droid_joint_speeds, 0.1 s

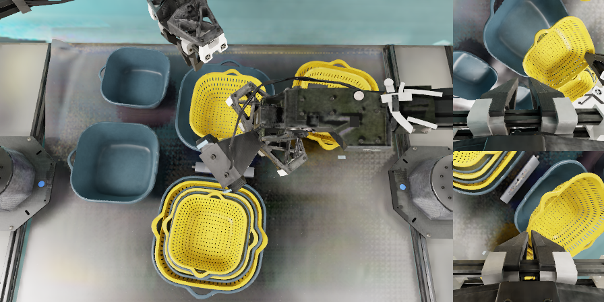R joints -4 8 7 -11 67 -40, 71 -51 172, 19 13 -97, 76 61 23, 2. L joints 31 17 -15 -14 86 -9, 194 60 219, -19 -15 -97, -73 -64 24, 16. Camera -129 12 716, 29 -2 -96, 2 -100 3

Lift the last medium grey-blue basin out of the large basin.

[0.00, 0.01, 0.00, 0.00, -0.01, 0.00, 1.00, 0.00, 0.01, 0.00, 0.00, -0.01, 0.00, 0.73]
